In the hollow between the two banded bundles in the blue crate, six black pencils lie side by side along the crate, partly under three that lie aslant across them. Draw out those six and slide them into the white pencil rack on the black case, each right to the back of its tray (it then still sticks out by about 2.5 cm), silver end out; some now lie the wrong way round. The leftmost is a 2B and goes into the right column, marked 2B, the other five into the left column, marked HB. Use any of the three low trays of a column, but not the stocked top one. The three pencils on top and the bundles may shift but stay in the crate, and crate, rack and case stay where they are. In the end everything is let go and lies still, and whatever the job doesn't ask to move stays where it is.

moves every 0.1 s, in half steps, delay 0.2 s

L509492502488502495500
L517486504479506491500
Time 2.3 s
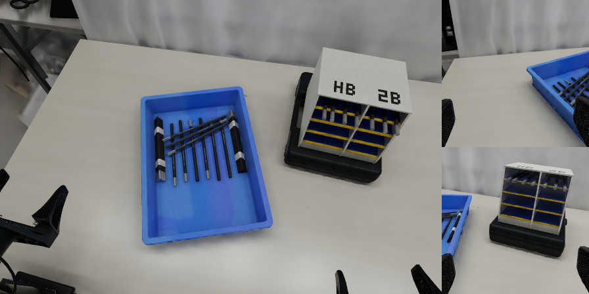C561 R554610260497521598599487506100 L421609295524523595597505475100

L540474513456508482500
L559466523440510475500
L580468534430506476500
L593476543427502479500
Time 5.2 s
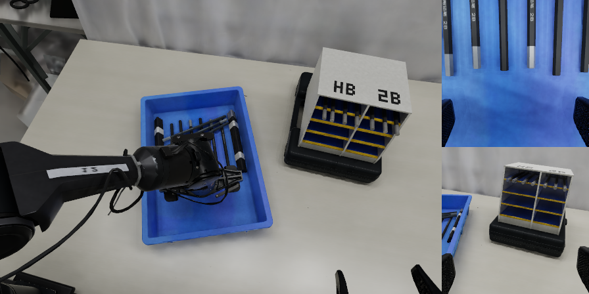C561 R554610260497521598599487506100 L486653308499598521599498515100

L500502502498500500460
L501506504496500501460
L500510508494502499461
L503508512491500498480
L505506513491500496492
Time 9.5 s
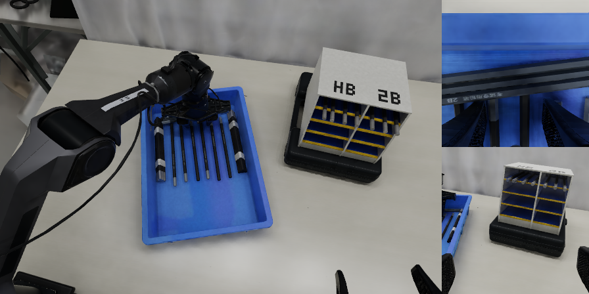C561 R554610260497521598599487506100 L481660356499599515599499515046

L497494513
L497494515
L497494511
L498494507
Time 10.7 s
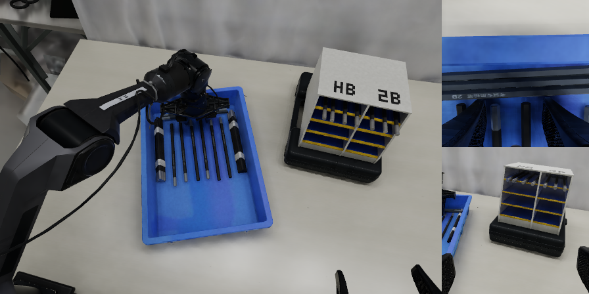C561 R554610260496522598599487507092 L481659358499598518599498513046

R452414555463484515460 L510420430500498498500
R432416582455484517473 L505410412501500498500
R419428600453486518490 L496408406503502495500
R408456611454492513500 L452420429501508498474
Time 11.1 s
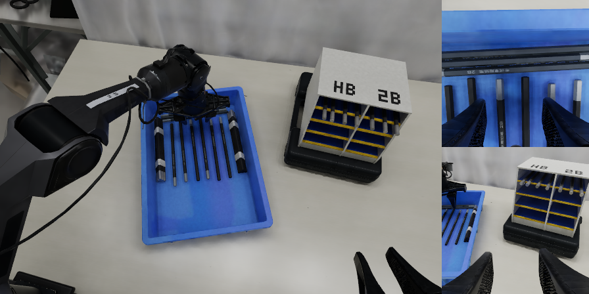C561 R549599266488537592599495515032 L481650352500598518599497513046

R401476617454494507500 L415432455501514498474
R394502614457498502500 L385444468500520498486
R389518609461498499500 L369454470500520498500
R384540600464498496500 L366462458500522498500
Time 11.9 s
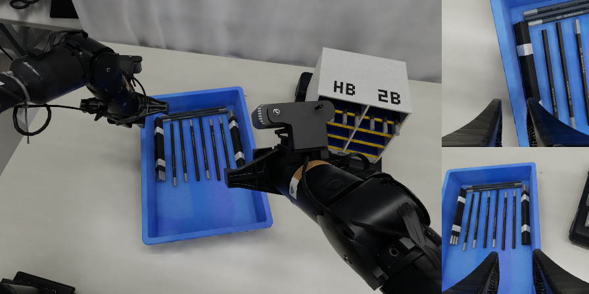C561 R512597302479574564597510521026 L449630335504598519600497495021

R384598549477504489500 L395500406505524497500
R389608535478504487500 L407510397508522498500
R391614526480504486500 L414518391508522500500
R401620516484504485500 L439522410508518500500
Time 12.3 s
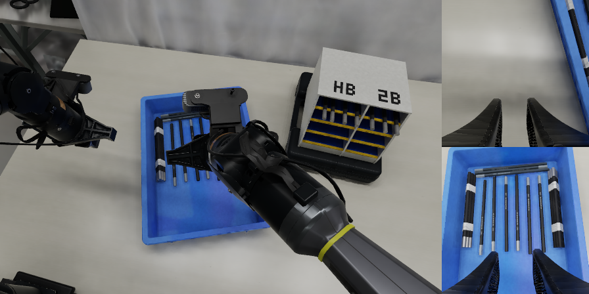C561 R492613312483584552598508519026 L429627320507598520598497481021

R407624508486504485500 L458522430506514501500
R433624502491504488500 L482514461506508499500
R454624499493504489500 L496506483
R479598499497502495500 L503502495
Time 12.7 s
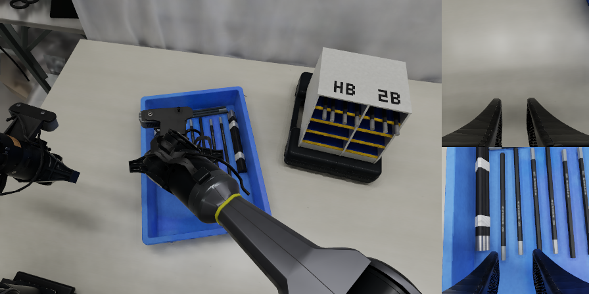C561 R475634315490589544599503517026 L418630306508597523596500471021

R488570503 L505502497
R493534506 L505504497
R497514503 L505504497
R500506502 L503502497
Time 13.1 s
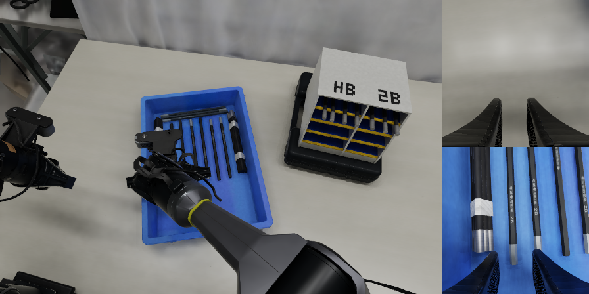C561 R471649314494591541599500515026 L417630305508597524595500469021

R500506500
R502506500
R502506500
R500506500
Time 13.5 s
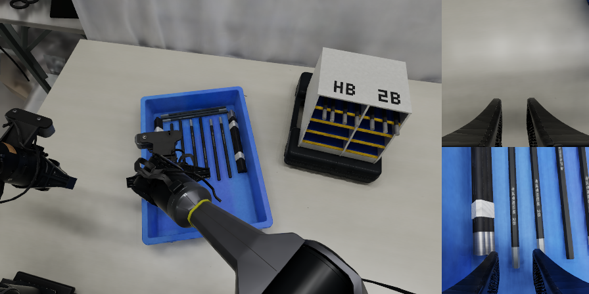C561 R471650314493591541599501515026 L418631305509597525595499470021

hold
hold
hold
hold
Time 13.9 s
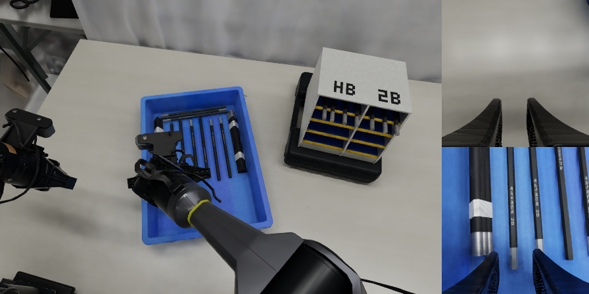C561 R471651314494591542599500515026 L418631305509597525595499470021

hold
R500502500500500500494
R500506500500500500494
R500510500
R500516498
R500516498
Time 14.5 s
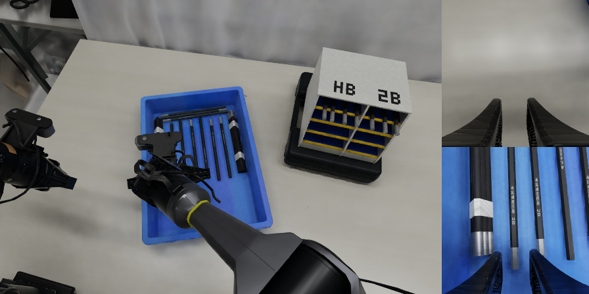C561 R471652314494591542599500515021 L418631305509597525595499470021

R500518498
R500518498
R501518498
R501518498
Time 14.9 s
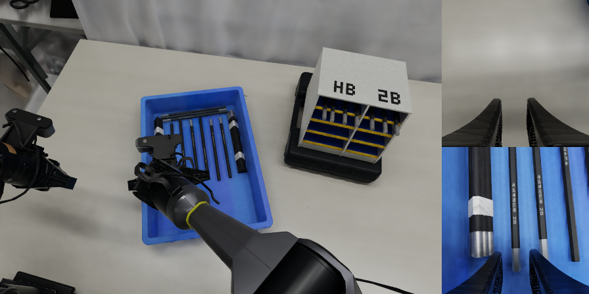C561 R471654314493591542599500515021 L418631305509597525595499470021

R501520498500502498500
R501518498
R501516498
R500514500
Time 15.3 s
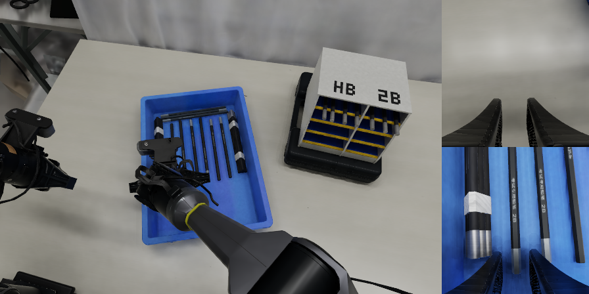C561 R471657314494591542599500515021 L418631305509597525595499470021

R500514500
R502516500
R502518500
R500500500
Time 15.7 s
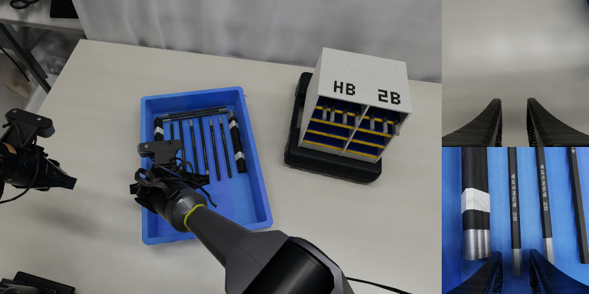C561 R471658314494590542599499515021 L418631305509597525595499470021

hold
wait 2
R500504500
R502504500
R502504500
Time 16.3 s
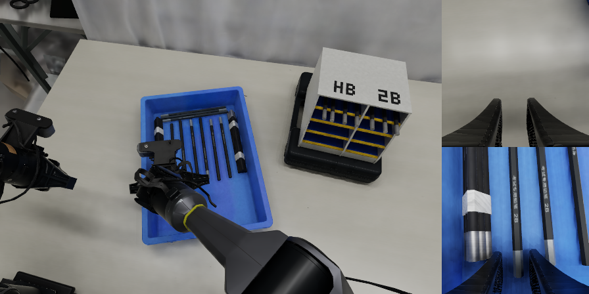C561 R470658314494590543599499515021 L418631305509597525595499470021

R501506498
R501506498500500500479
R501506498500500500479
R504506499500502500492
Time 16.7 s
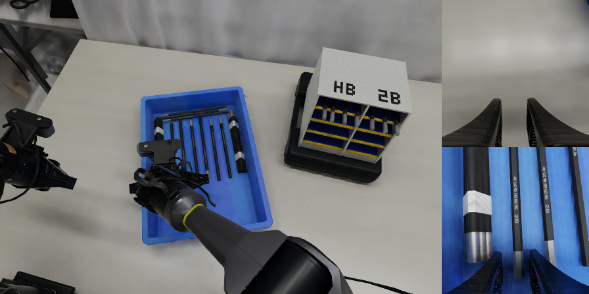C561 R470658315494590543599499515014 L418631305509597525595499470021

R504506499500502500494
R504504499500500500494
R504504499500500500494
R504498491
R504490483
R508466467
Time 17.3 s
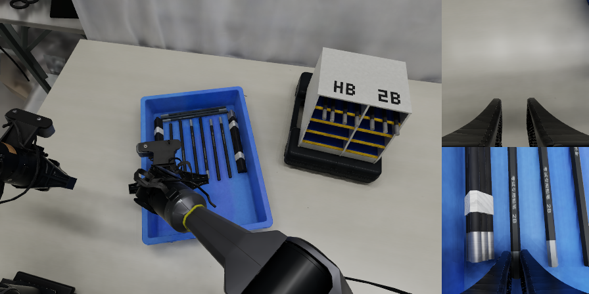C561 R470658314494590543599500515007 L418631305509597525595499470021

R509444453
R511412450 L514496515498496499505
R510384456 L528490530495494497505
R542388459501506504494 L562482559493488496500
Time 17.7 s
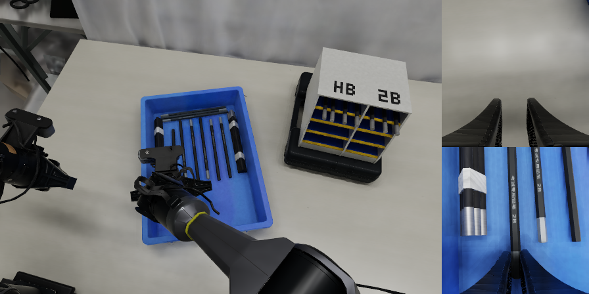C561 R472656309496591541599498515007 L418631305509597525596498470022

R574406455499512504494 L589480577490484494500
R609434451499516502494 L612484580489480497500
R630450452497520503494 L621492574489478498500
R640454456497522503494 L630502561490478500500
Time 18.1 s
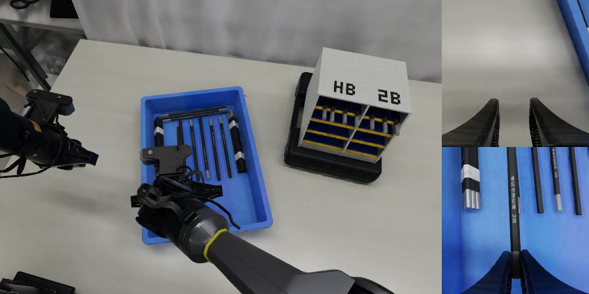C561 R480641300496591541599498513007 L429628315511597522597494477025

R638454458499520504494 L634508550490478500500
R634452457501520506494 L637514537492478502500
R633454455501520506494 L638520526492478502500
R633456455501518506494 L641526513494478501500
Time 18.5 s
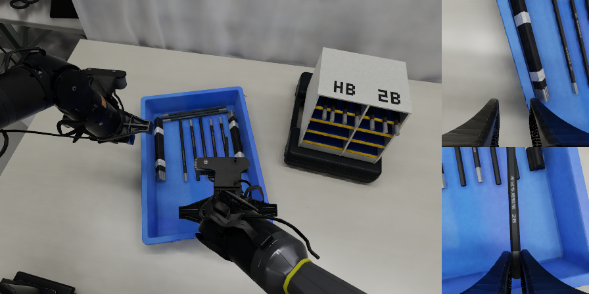C561 R505636291503593538600497501007 L451628325511598518599491489025

R633456455499518506494 L641530503497480503500
R636458457499518504494 L639534489499480502500
R638458456499518502494 L639538479499480502500
R640460460498516500494 L630544468499480504500
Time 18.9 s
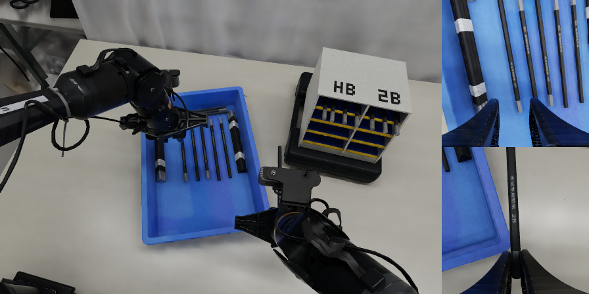C561 R528630283505593537599499489007 L475632328509598517600491500025

R641462464498516500494 L622548462501480504500
R619466481499512502494 L589564468498484509500
R596472495499508502494 L556578476497488511500
R557480523 L524574488495494512500
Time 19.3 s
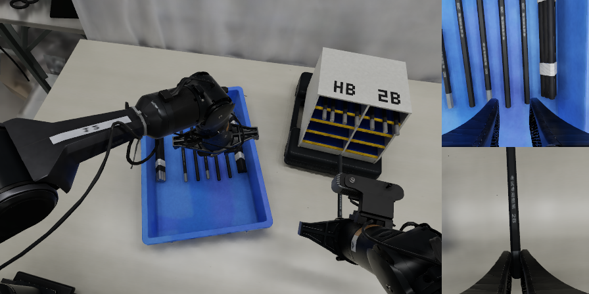C561 R552625277509594534597499478007 L498640323508598517599490510025

R532482548 L505562497497496511500
R519486561 L500534502500500508500
R516490566506500501494 L501514504
R512488557506500501494 L501502506
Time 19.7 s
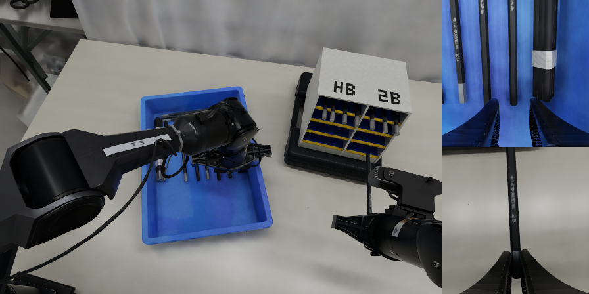C561 R563624279509595531597498475007 L502652320502599513599497514025

R509488547506500501494 L503498503
R506486534506500501494 L501500504
R503486522506500501494
R502486516507500502494
